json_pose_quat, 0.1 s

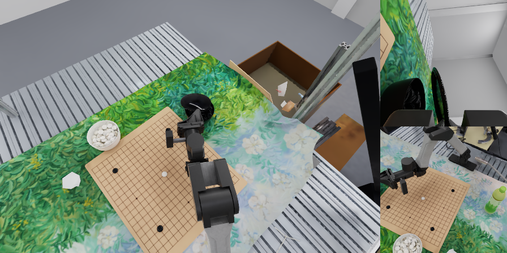R 491 -307 109, 88 -47 -2, -2 -7 100, 6. Camera 150 -2 805, 39 -30 -87, -61 -79 0
{"arm": {"position": [0.491, -0.307, 0.109], "rotation": [0.588, 0.624, 0.345, 0.381], "gripper": 0.006}}

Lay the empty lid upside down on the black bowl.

{"arm": {"position": [0.489, -0.321, 0.113], "rotation": [0.608, 0.608, 0.353, 0.369], "gripper": 0.000}}
